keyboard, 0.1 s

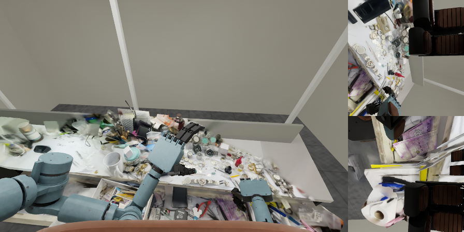R 335 721 265, 18 89 -42, -65 -21 -73, 103, tips -76 -56 119, -106 -174 113, -81 -184 110, -14 -81 61, 5 -92 52. L 65 465 339, 56 79 25, 18 -41 89, 146, tips -81 47 121, -117 209 88, -92 222 83, -12 83 62, 8 92 53. Base. Camera 750, 0 63 78, 100 1 0

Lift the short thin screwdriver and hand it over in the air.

R> s1 x1
